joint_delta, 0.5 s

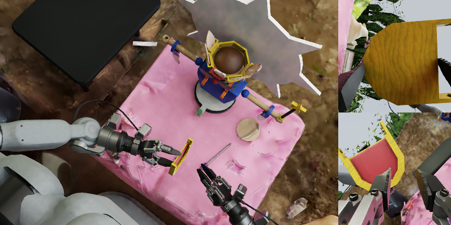R joints -45 45 -44 73 88 16 -67, 308 -7 174, 19 96 18, 69 0 -73, 34. L joints 78 -31 8 -101 -120 32 34, 280 64 207, 37 -93 -4, 26 7 96, 88. Camera 158 -1 1275, 20 16 -97, 64 -77 0

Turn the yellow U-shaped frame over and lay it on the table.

R505522499488495503497499 L461501558515488490541459
